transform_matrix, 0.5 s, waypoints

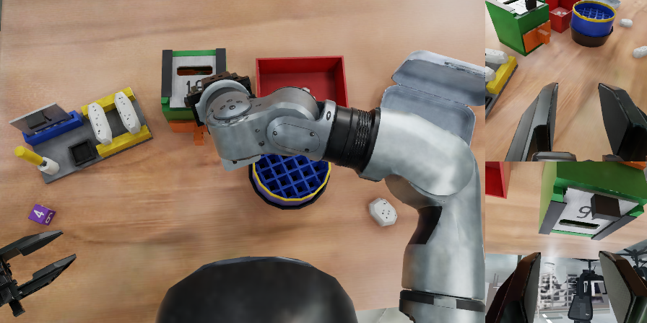R 358 45 165, 63 17 -76, -27 96 -1, 44. L 147 247 151, 48 -81 -34, -85 -53 7, 32. Camera 113 16 689, 25 -1 -97, -4 -100 0
right matrix: -0.731 -0.270 0.627 0.358 -0.209 0.963 0.171 0.045 -0.650 -0.006 -0.760 0.165; gripper: 0.044
left matrix: 0.237 -0.847 0.475 0.147 -0.257 -0.526 -0.810 0.247 0.937 0.070 -0.342 0.151; gripper: 0.032

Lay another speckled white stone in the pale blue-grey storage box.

right matrix: -0.767 -0.614 0.185 0.232 -0.581 0.788 0.206 -0.005 -0.272 0.051 -0.961 0.154; gripper: 0.045
left gripper: 0.031
